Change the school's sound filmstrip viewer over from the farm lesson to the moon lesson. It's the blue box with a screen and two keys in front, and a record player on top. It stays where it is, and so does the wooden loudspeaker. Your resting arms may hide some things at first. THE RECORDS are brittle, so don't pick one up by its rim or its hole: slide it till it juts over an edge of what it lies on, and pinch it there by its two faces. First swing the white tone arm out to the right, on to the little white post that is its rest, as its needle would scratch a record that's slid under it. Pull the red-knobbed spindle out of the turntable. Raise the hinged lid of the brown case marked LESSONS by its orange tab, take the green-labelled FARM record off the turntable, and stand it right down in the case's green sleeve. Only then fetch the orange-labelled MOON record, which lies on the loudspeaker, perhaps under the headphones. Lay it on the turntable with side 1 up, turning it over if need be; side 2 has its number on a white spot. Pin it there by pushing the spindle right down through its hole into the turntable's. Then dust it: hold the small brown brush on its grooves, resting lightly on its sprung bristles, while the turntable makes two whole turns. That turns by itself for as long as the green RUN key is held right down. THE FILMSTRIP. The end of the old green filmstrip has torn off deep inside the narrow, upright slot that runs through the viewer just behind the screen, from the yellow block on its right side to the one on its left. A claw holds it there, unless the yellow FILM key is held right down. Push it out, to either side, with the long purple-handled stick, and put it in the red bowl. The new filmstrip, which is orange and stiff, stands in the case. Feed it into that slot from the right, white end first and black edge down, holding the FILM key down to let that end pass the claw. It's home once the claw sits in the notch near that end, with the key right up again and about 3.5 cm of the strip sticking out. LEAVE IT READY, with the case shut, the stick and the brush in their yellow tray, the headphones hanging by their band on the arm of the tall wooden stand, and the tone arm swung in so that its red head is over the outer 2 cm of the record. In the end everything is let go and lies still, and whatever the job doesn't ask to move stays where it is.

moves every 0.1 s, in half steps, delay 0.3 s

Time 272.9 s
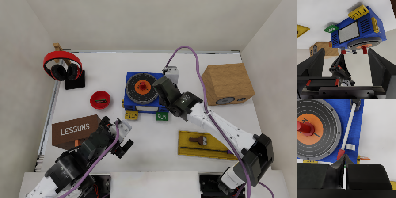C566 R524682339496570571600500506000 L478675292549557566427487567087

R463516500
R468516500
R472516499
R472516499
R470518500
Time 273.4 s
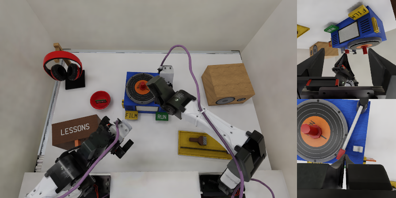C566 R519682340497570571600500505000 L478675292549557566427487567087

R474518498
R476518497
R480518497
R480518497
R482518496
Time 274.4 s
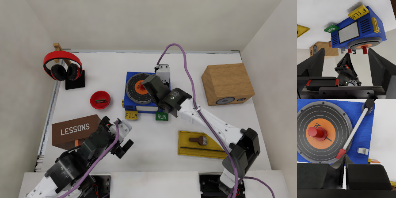C566 R516682341497571571600500505000 L478675292549557566427487567087

R497504499
hold
R501496502
R501496502
R501496502
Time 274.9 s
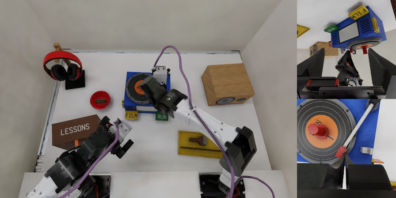C566 R514684340497572570600498506000 L478675292549557566427487567087

R501496502
R501496502
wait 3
R505494497
R509490495
R522476481
R532462466
R540436441
R547416419
R550412404499498498514
R555422394498494497509
R570446404499488494527
R582468413501482490517
R572490437500484488514
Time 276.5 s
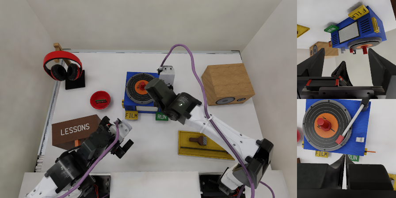C566 R517669331493569572600503507006 L478675292549557566427487567087

R566496443500476488527
R564498446501470490526
R560506448501468490518
R553496455504468495527
R542490468506472499526
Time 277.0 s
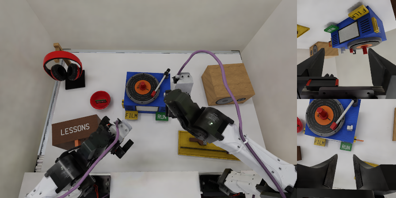C566 R529659318487566574599503515044 L478675292549557566427487567087

R533500473503474498517
R526506477503476496500
R519510480500478496500
R514512483500482496500
R510512485501484497510
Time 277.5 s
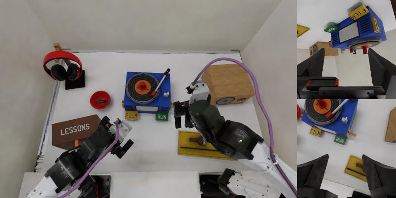C566 R540656310478563575596501528079 L478675292549557566427487567087

R513514486499486498510
R513512486499486498507
R512508489499486498500
R509512488499486498500
R504518491498490497500
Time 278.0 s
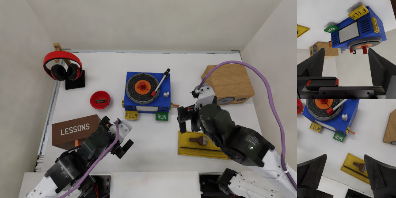C566 R543655307473562574594500535088 L478675292549557566427487567087

R502520492497492495500
R498520497495492496500
R498520497495492496500
R498520497496492497500
R498520497496494497500
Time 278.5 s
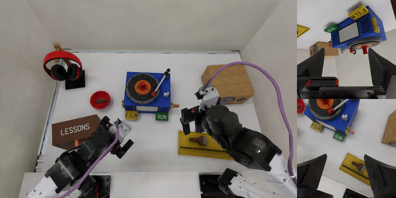C566 R545654306470560574593500537088 L478675292549557566427487567087

R498518497496496497500
R499508498
hold
hold
hold
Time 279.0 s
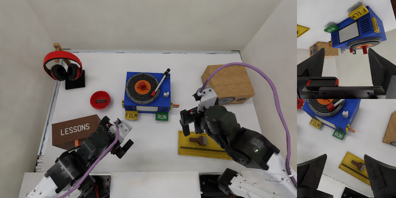C566 R545656305470562572592499540088 L478675292549557566427487567087

hold
hold
hold
hold
hold
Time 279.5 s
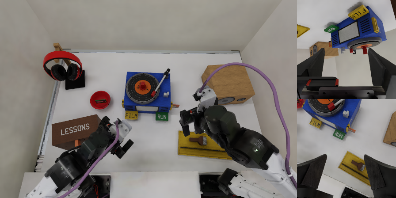C566 R545656305469562572592499540088 L478675292549557566427487567087

hold
hold
hold
hold
hold
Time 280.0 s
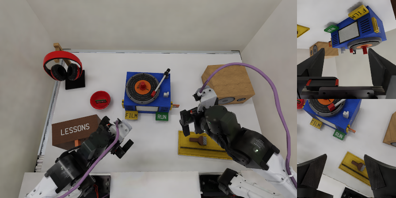C566 R545656305469562572592499540088 L478675292549557566427487567087

hold
hold
hold
hold
hold
